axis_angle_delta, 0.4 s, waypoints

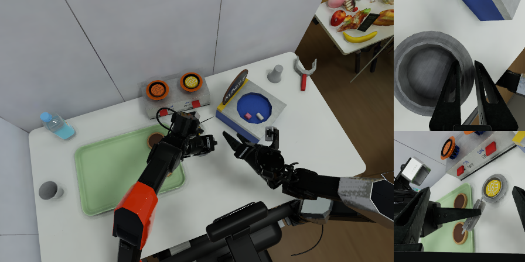R 291 -139 193, 93 26 -27, -4 -64 -76, 86. L 309 -76 135, 4 -71 -71, -35 -67 65, 14. Camera 91 58 903, 34 -13 -93, -35 -94 0

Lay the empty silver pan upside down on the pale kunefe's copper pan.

right position: 0.2 7.6 1.1; rotation: 0.92 -0.18 -0.35 27.6; gripper: 8.8
left position: 3.2 6.1 6.2; rotation: -0.49 0.71 0.50 30.2; gripper: 0.0
